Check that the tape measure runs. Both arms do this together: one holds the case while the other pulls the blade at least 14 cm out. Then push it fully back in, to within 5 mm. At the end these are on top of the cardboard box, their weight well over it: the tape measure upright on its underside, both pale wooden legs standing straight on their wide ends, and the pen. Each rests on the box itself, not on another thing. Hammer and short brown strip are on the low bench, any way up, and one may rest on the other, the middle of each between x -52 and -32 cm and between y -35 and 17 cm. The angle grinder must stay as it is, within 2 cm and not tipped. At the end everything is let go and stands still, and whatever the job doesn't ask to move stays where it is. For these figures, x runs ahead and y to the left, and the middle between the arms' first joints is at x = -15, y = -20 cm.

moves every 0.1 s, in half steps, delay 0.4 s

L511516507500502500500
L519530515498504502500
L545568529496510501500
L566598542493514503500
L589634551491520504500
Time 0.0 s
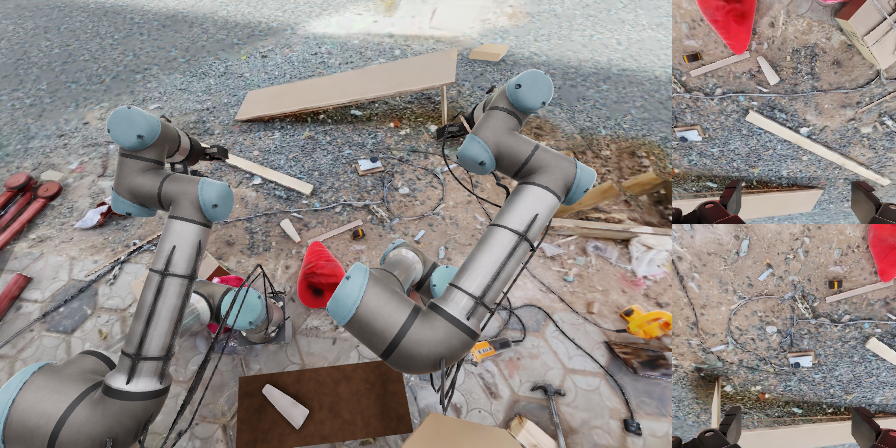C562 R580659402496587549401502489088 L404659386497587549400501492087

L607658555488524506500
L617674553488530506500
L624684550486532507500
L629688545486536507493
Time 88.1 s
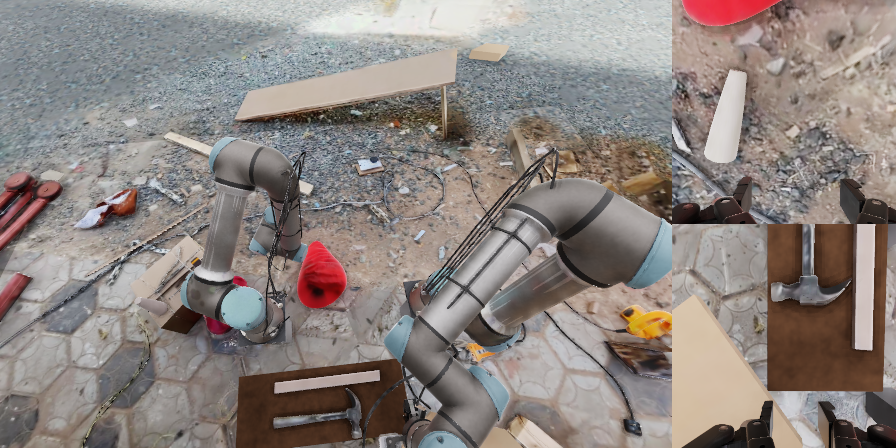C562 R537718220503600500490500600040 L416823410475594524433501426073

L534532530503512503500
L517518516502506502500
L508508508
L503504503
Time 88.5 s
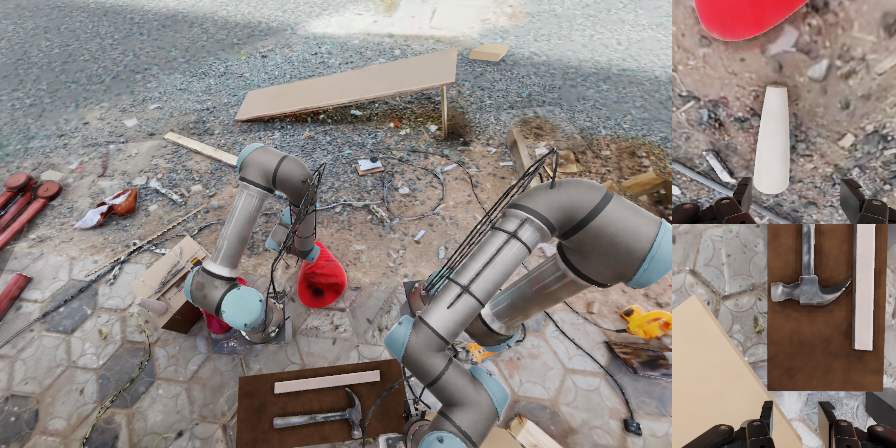C562 R537718220503600500490500600040 L428834421476592531422500437073

hold
hold
hold
hold
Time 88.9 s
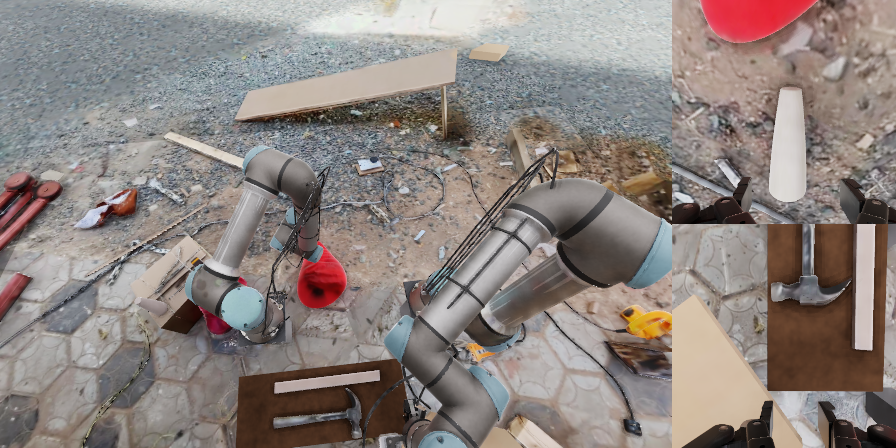C562 R537718220503600500490500600040 L430836423476592532420500439073

hold
L497514505
L493530511
L487560522
L480588532502502500500
L480610532
L481622531
L485616521
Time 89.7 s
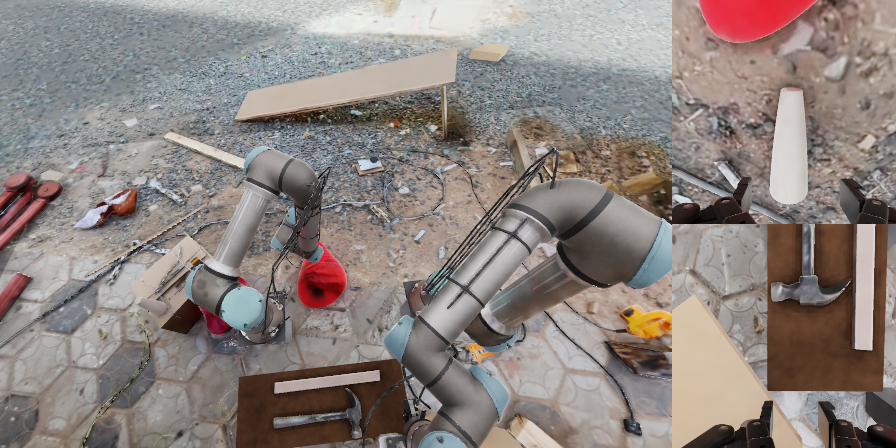C562 R537718220503600500490500600040 L430839423475592532420499440073

L491604514
L494582507
L497562503
L498540502
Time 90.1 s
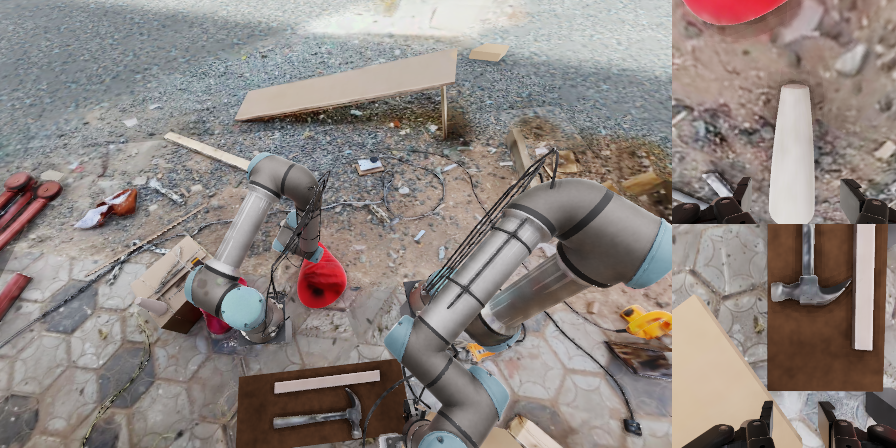C562 R537718220503600500490500600040 L428852427475591532420500440073

L498524502
L500512502500500498460
L500506502500500498460
L500502502500500498460
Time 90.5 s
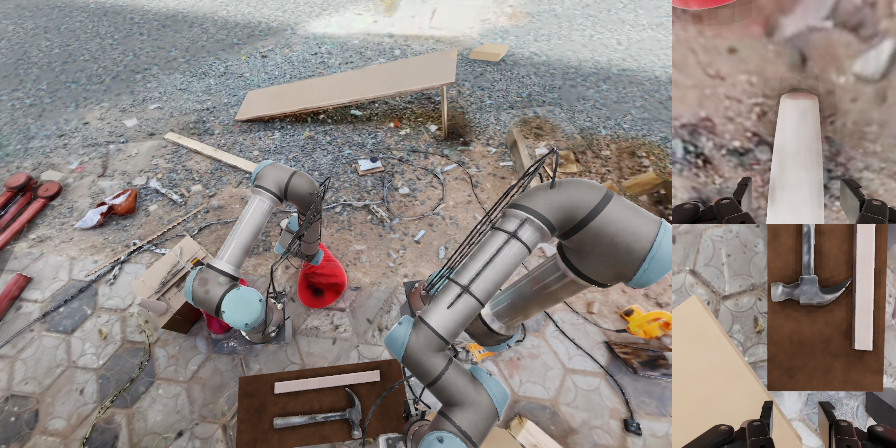C562 R537718220503600500490500600040 L427861428475591533420500440073

hold
L500498500500500500460
L500498500500500500460
L500498500500500500460
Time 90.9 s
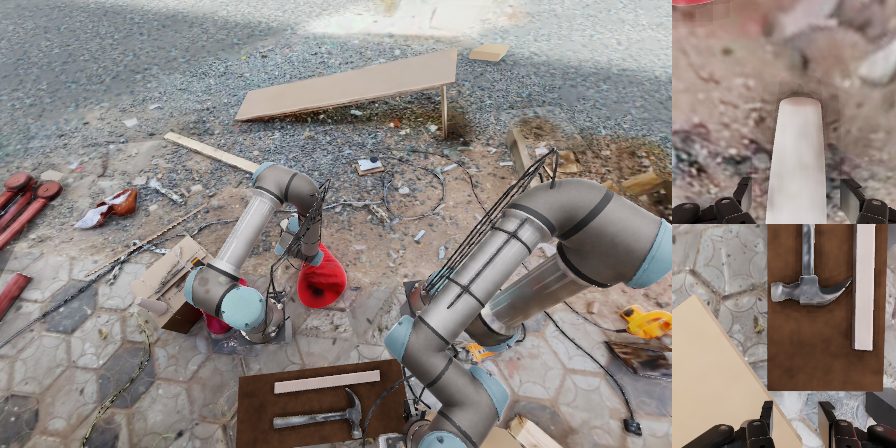C562 R537718220503600500490500600040 L427863428476591533420500440058

L500498500500500500460
hold
hold
hold
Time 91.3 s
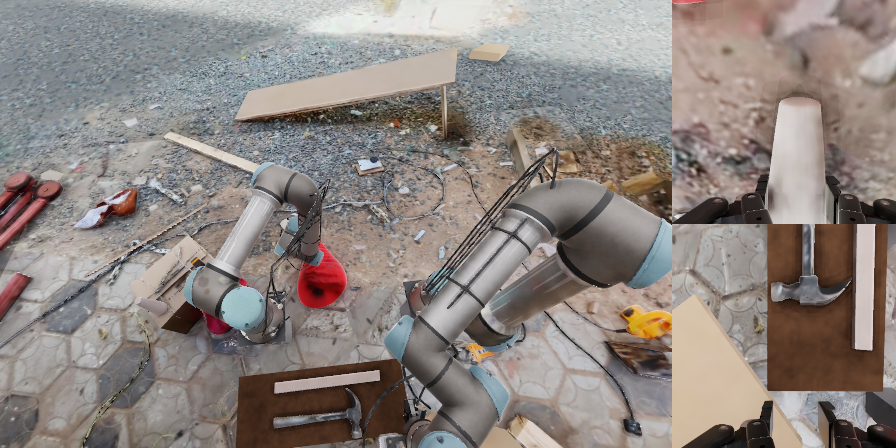C562 R537718220503600500490500600040 L427863428476591533420500440046

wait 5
L500480500
L500462500
L489422493497500503490
L478388489494500507490
L447360472484504515490
L417342457476506523490
L388336442464510531490
L370334432457514535490
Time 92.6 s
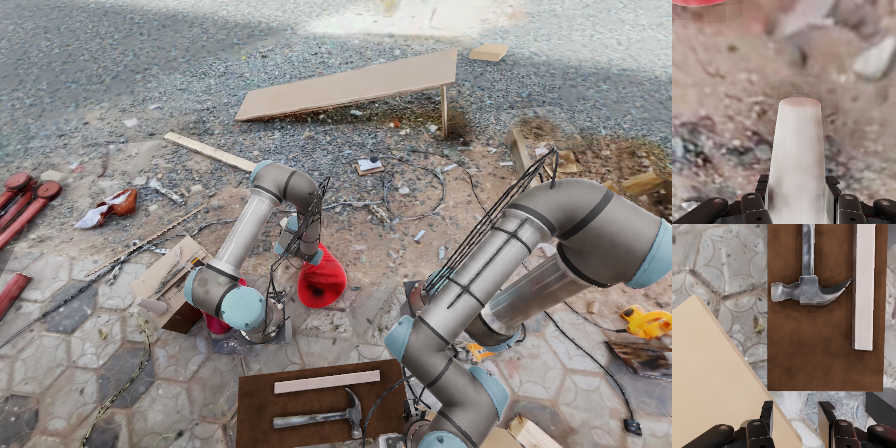C562 R537718220503600500490500600040 L426857428476592532420500440046

L355338424447516537490
L348342421441520536490
L340348417433522534490
L337352414427524533490
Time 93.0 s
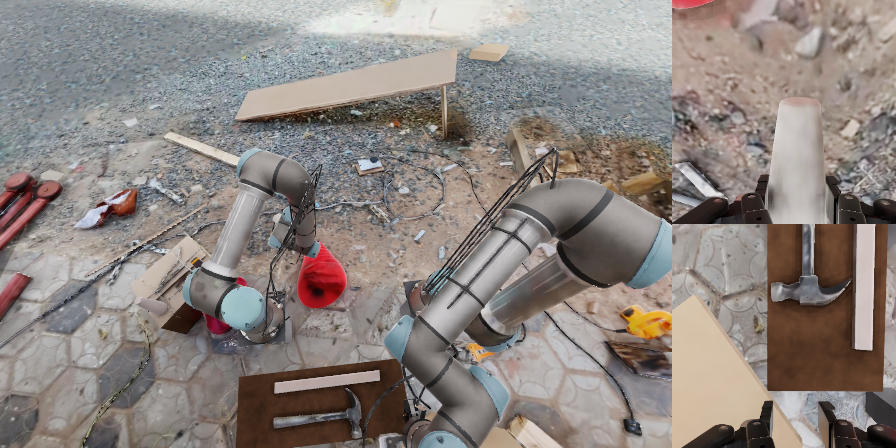C562 R537718220503600500490500600040 L416838423467592523419485444046

L331358411422526528490
L328362408417526522490
L326368408413526515490
L323372405410524510490
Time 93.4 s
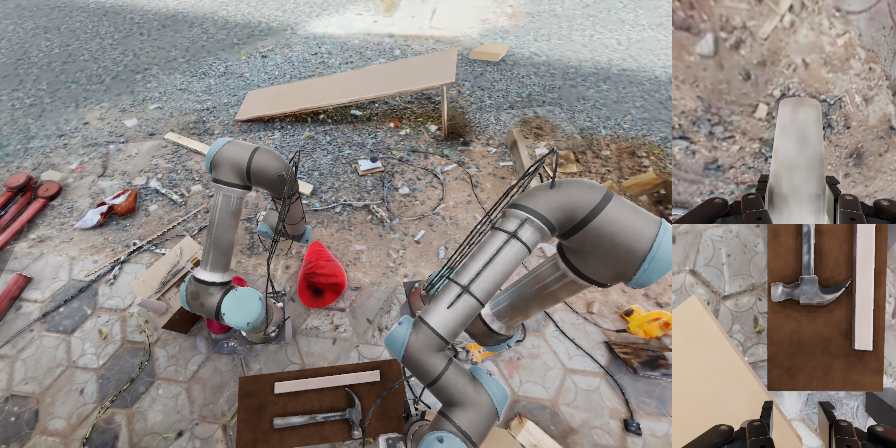C562 R537718220503600500490500600040 L398820414454589503419460457046

L323376405407524504490
L321378404404522497490
L317390403404518489490
L313400403404516482490
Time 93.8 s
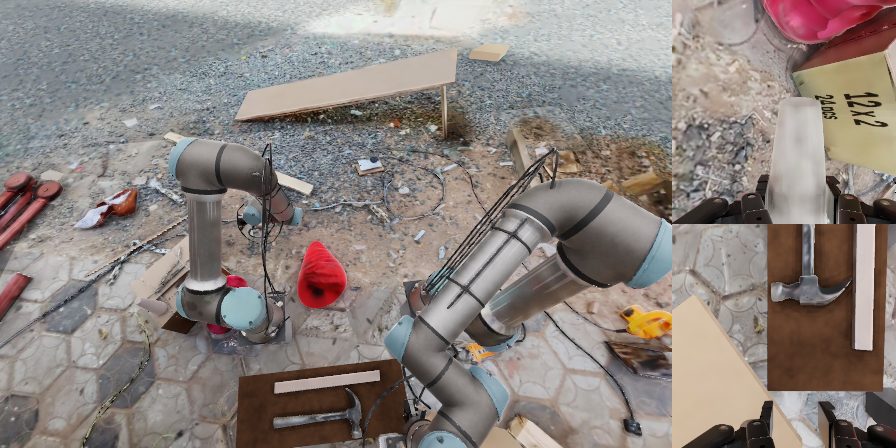C562 R537718220503600500490500600040 L377804403445581479420442484046

L307416399407512475490
L304430398409508469490
L300448394414504462490
L299460393417502459490
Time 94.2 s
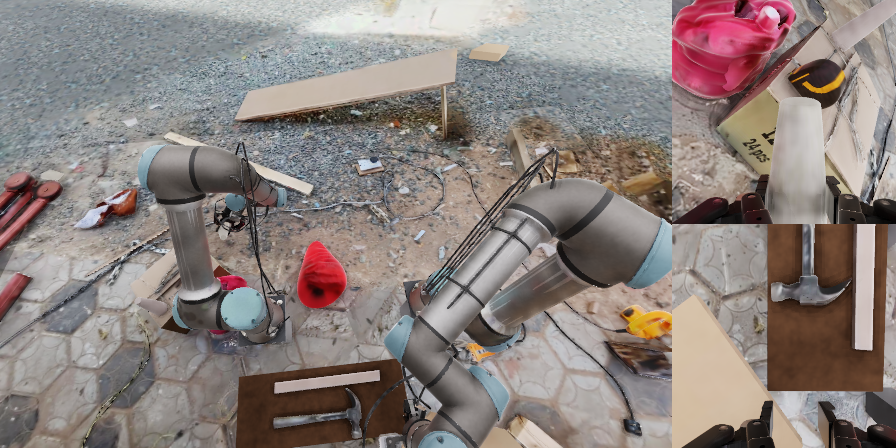C562 R537718220503600500490500600040 L355790392443568454419443514046

L297474393424500456490
L297482393429500453490
L305494399438498455490
L317502403446498459490
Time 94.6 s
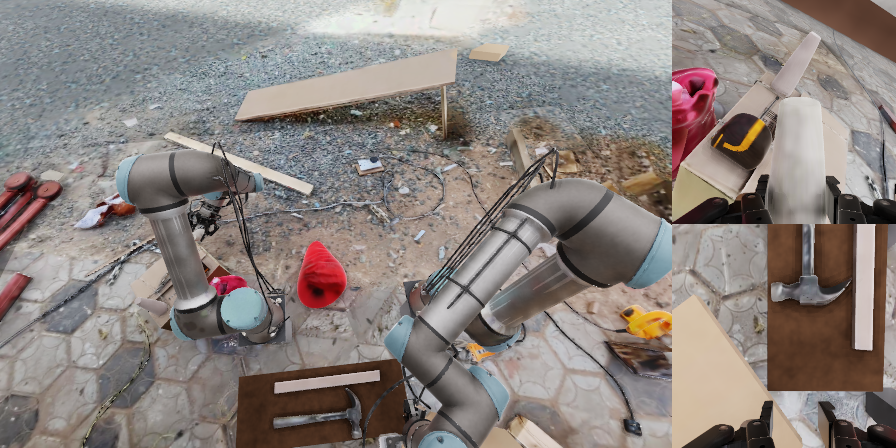C562 R537718220503600500490500600040 L332782380449554432414463535046

L359518425460498468490
L396532444472500477490
L436532465483500486490
L464526480490500492490
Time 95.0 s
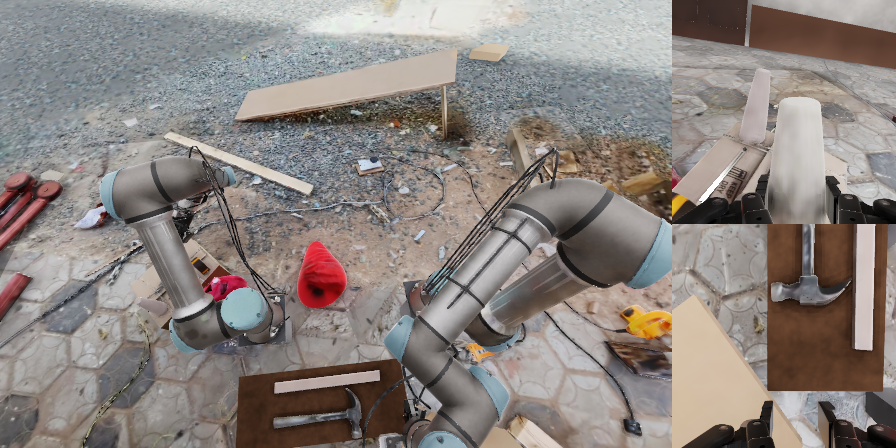C562 R537718220503600500490500600040 L308779368458541419410490542046

L482516490495500495490
L493510494
L497506497
L498504498
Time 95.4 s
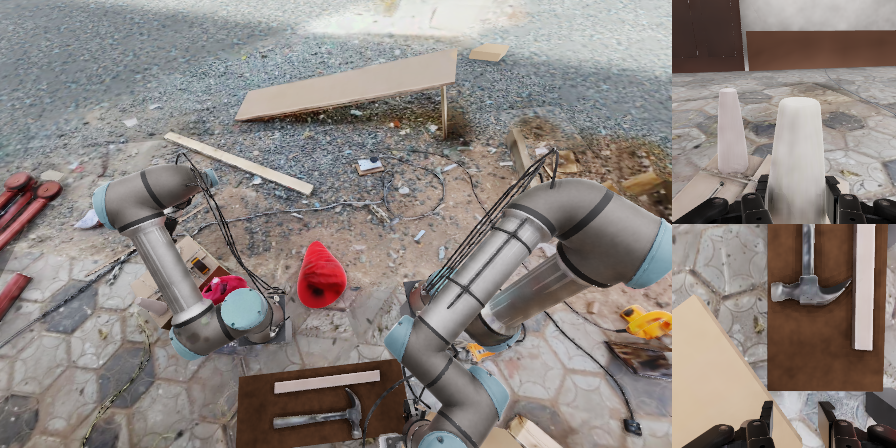C562 R537718220503600500490500600040 L296782362462535414409503542046

L500504498
hold
hold
hold
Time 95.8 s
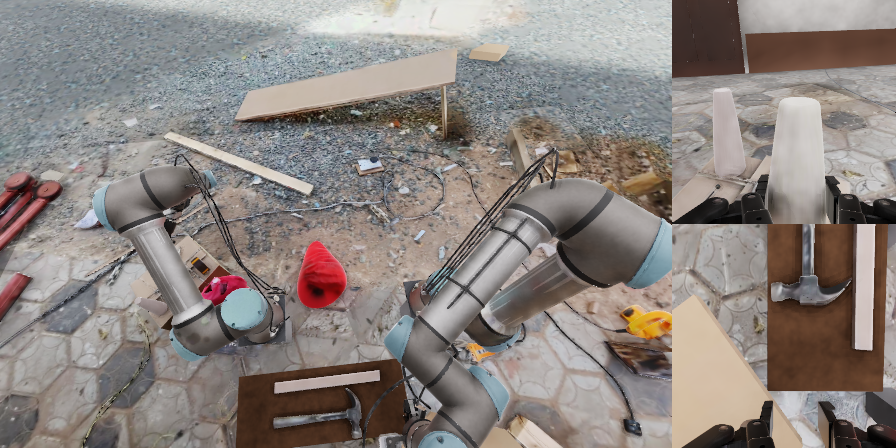C562 R537718220503600500490500600040 L295783361462534414409505542046

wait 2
L500512500498500502490
L498524500
L498536500495500503490
L496546499
L498544500
L498540500
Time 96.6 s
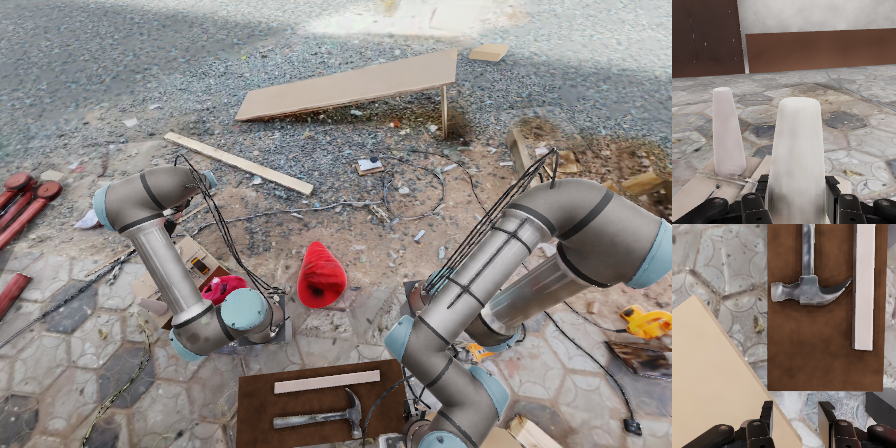C562 R537718220503600500490500600040 L295784361462534414409505541046

L500528502498500500528
L500518502500500500528
L500508502500500500528
L500504502500500500528
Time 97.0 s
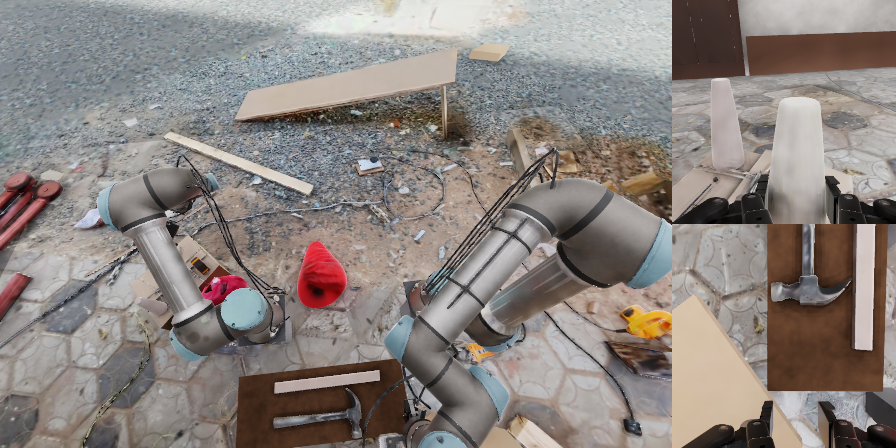C562 R537718220503600500490500600040 L295789360462532413409505541046

L500502502500500500522
L500500502500500500506
hold
hold
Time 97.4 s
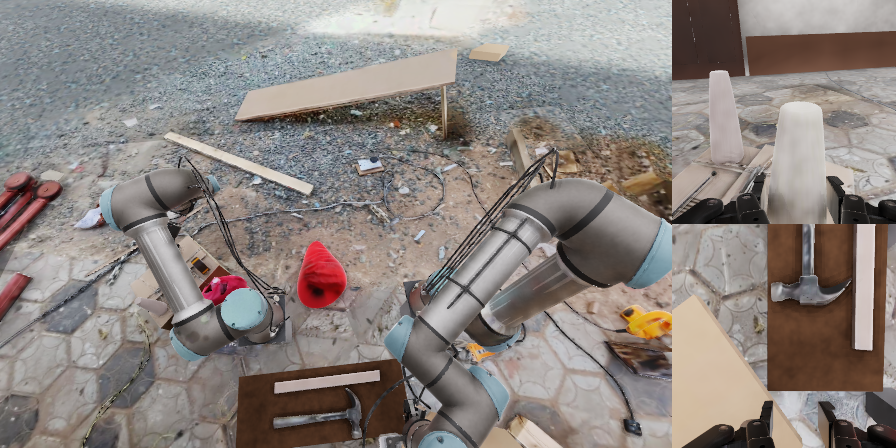C562 R537718220503600500490500600040 L295791360462532413409505541067

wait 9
L505490513
L512480527
L523456554
L532434577
L538408588
L539390593
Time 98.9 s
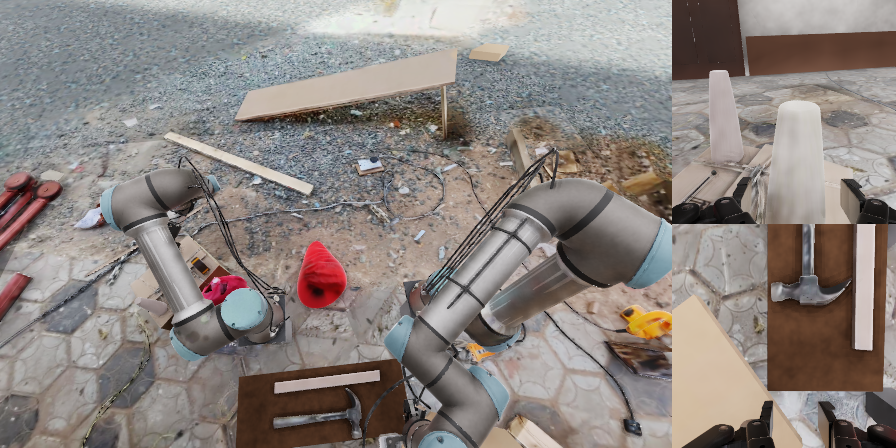C562 R537718220503600500490500600040 L295791361462532413409505541074

L533396579
L527406563
L517432543
L510456527
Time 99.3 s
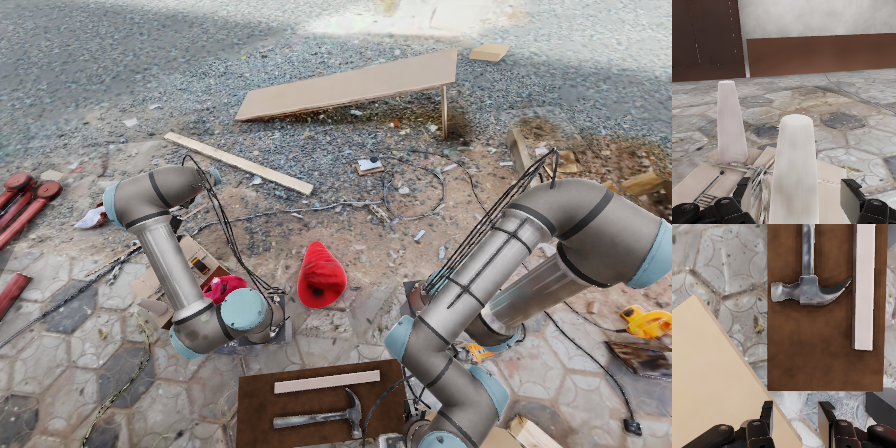C562 R537718220503600500490500600040 L299783370462532413409505541074

L505474515
L502486509
L501492504
L500496502
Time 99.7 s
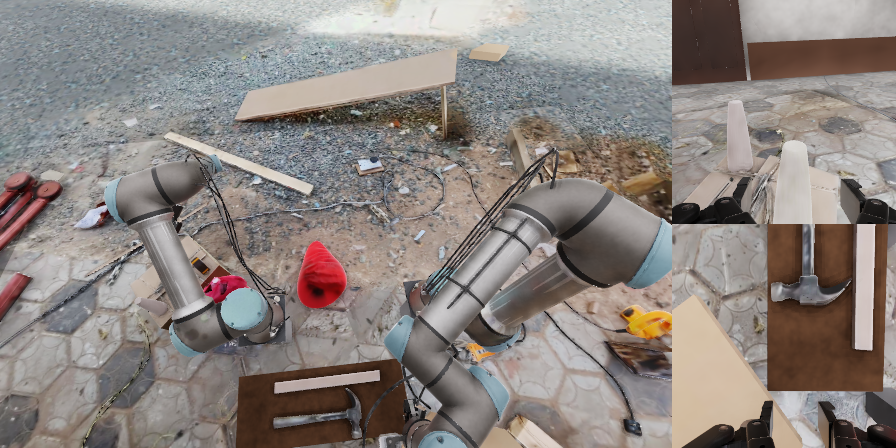C562 R537718220503600500490500600040 L302773377462532413409505541074

hold
hold
hold
hold
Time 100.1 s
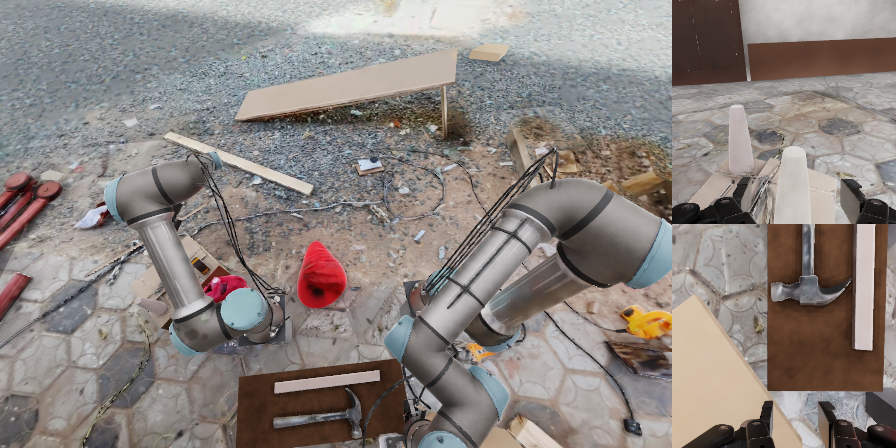C562 R537718220503600500490500600040 L302771378462532413409505541074

hold
hold
hold
hold
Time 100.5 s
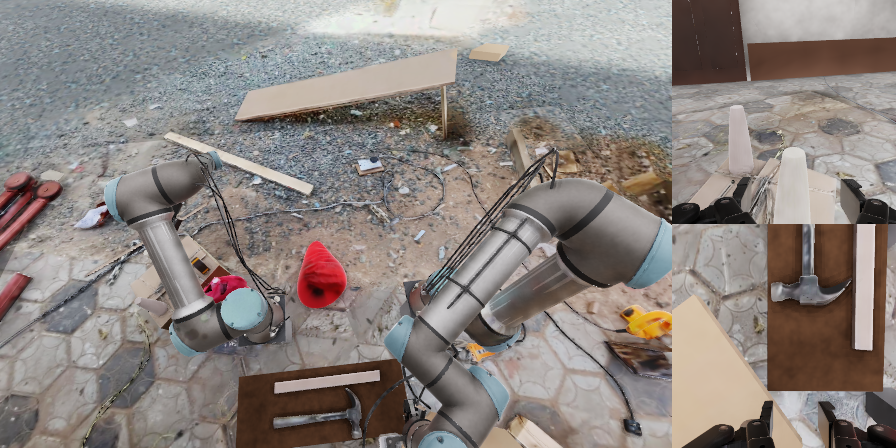C562 R537718220503600500490500600040 L302771378462532413409505541074

hold
hold
hold
hold
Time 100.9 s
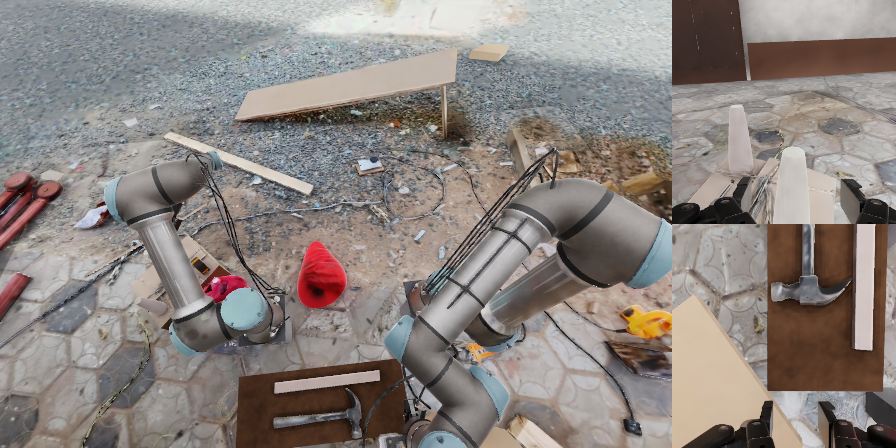C562 R537718220503600500490500600040 L302771378462532413409505541074

hold
hold
hold
hold
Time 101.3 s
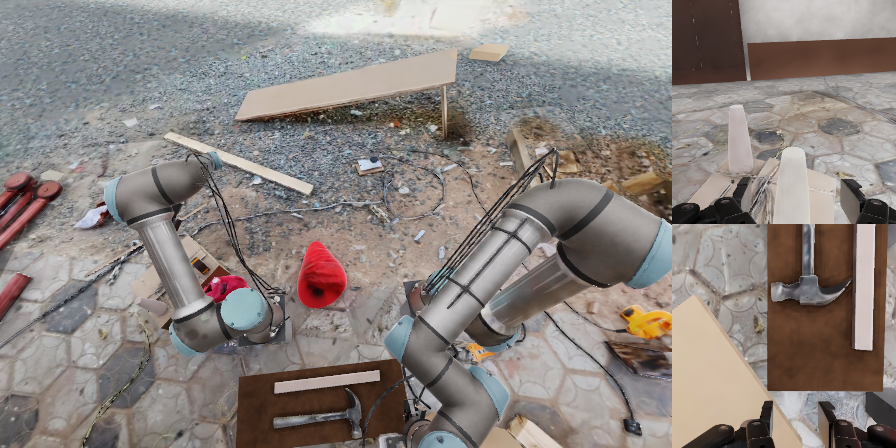C562 R537718220503600500490500600040 L302771378462532413409505541074

done
